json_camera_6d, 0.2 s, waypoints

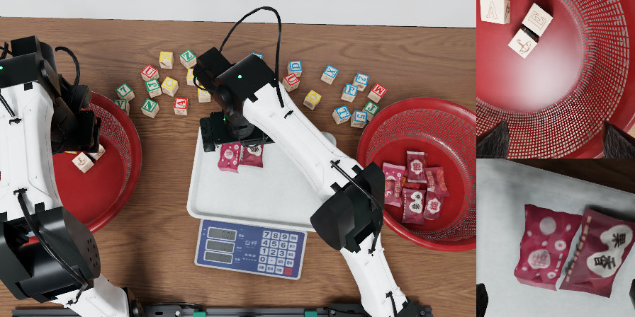R -3 -32 838, -5 35 94, 98 -14 11, 95. L -303 -22 773, -3 36 93, 100 0 4, 62. Camera 913, 4 -35 -94
{"right": {"position": [-0.003, -0.032, 0.838], "rotation": [-0.169, -0.927, 0.335, 0.984, -0.141, 0.106], "gripper": 0.095}, "left": {"position": [-0.303, -0.022, 0.773], "rotation": [-0.010, -0.935, 0.355, 0.999, 0.003, 0.035], "gripper": 0.062}}

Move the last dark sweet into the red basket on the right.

{"right": {"position": [0.018, -0.035, 0.831], "rotation": [-0.567, -0.784, 0.253, 0.822, -0.519, 0.233], "gripper": 0.096}, "left": {"position": [-0.303, -0.022, 0.773], "rotation": [-0.010, -0.935, 0.354, 0.999, 0.003, 0.035], "gripper": 0.062}}
